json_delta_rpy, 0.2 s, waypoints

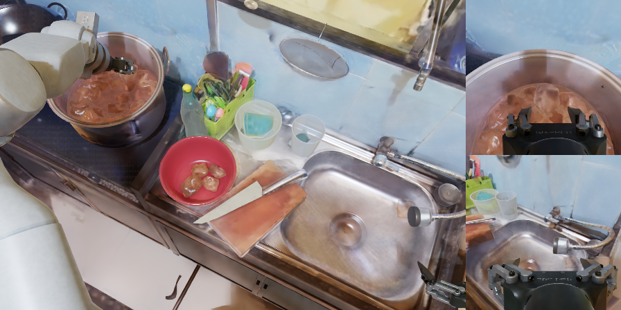R 294 -341 186, 77 22 -60, 27 -96 0, 102. L 714 456 162, 50 0 -86, -1 -100 0, 64. Camera 81 74 1007, 44 5 -90, 12 -99 0

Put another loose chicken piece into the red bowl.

{"left": {"position": {"x": 2.2, "y": 1.7, "z": -2.0}, "rotation": {"roll": 0.5, "pitch": 0.5, "yaw": 0.5}, "grip": 0.63}}
